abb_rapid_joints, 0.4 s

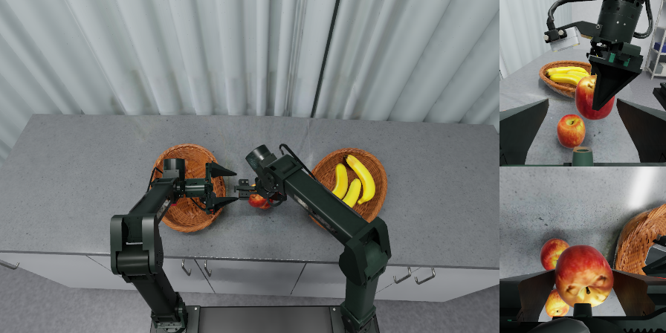R joints 36 106 95 -59 -3 34, 333 16 158, 23 25 -94, -9 97 23, 67. L joints 2 103 62 -21 83 -119, 350 88 190, 9 -99 -9, -100 -9 0, 83. Camera -93 22 976, 55 2 -84, 0 -100 -2
T_ROB_R: MoveAbsJ [35.9,106.1,94.7,-58.8,-3.5,34.2], vmax, fine, tool0;
T_ROB_R: g_MoveTo 67.0;
T_ROB_L: MoveAbsJ [1.6,102.8,61.9,-20.7,82.8,-118.7], vmax, fine, tool0;
T_ROB_L: g_MoveTo 82.6;

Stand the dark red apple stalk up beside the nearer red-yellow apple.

T_ROB_R: MoveAbsJ [35.2,98.2,69.3,-41.0,-4.1,33.2], vmax, fine, tool0;
T_ROB_R: g_MoveTo 27.2;
T_ROB_L: MoveAbsJ [3.7,105.1,66.5,-39.6,83.9,-101.8], vmax, fine, tool0;
T_ROB_L: g_MoveTo 83.8;
